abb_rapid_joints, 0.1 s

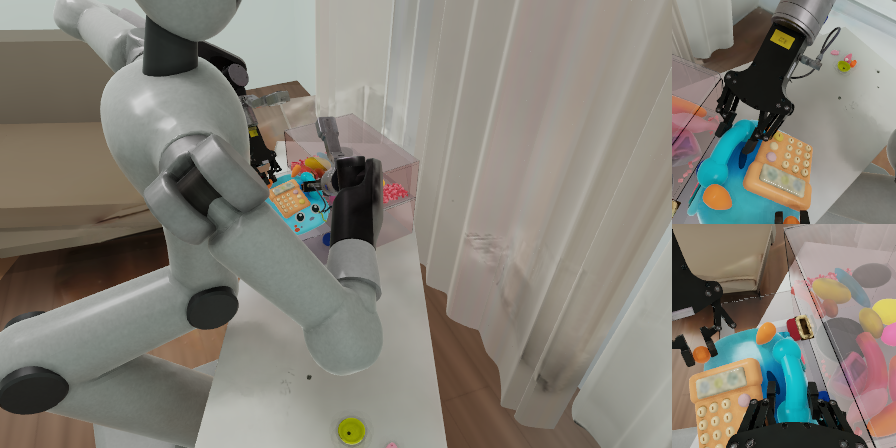R joints 35 21 -60 -103 30 46 28, 310 166 230, 2 82 -57, 99 -10 -11, 32. L joints -76 107 106 -130 -49 22 -43, 214 229 240, 13 -63 -76, -88 -43 21, 17. Camera -72 -763 902, 34 71 -62, 91 -42 1
T_ROB_R: MoveAbsJ [35.1,21.2,-59.7,-103.0,30.0,45.6,27.7], vmax, fine, tool0;
T_ROB_R: g_MoveTo 32.4;
T_ROB_L: MoveAbsJ [-76.1,106.7,105.6,-130.2,-49.0,22.1,-43.2], vmax, fine, tool0;
T_ROB_L: g_MoveTo 17.1;

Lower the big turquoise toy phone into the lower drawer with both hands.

T_ROB_R: MoveAbsJ [35.8,20.4,-60.3,-102.0,29.7,45.3,28.3], vmax, fine, tool0;
T_ROB_R: g_MoveTo 0.0;
T_ROB_L: MoveAbsJ [-75.5,107.7,106.4,-130.1,-48.4,20.9,-42.9], vmax, fine, tool0;
T_ROB_L: g_MoveTo 0.0;
